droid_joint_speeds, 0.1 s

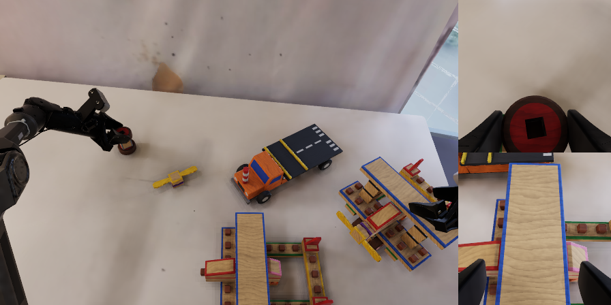R joints -38 101 -68 50 67 -99, 357 -399 178, 51 47 -71, 61 -79 -8, 71. L joints 21 135 -103 -53 59 99, 530 345 78, 45 -53 -72, -77 -64 -1, 51. Camera 2 -36 733, 60 8 -79, 13 -99 0

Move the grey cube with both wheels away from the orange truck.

[0.00, 0.00, 0.00, 0.00, 0.00, 0.00, 0.29, 0.00, 0.00, 0.00, 0.00, 0.00, 0.00, 0.89]
